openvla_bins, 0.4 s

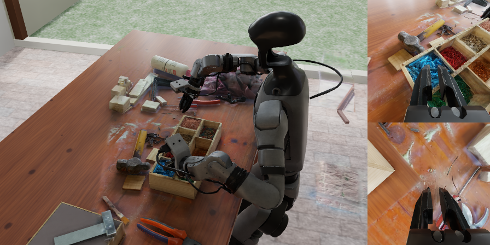R -3 -52 1432, -39 86 33, -50 -50 70, 14. L -42 122 1113, -49 2 87, 81 -37 46, 13. Camera 837, 0 -80 -59

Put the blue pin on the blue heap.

128 128 128 128 128 128 43 128 127 128 128 128 128 0
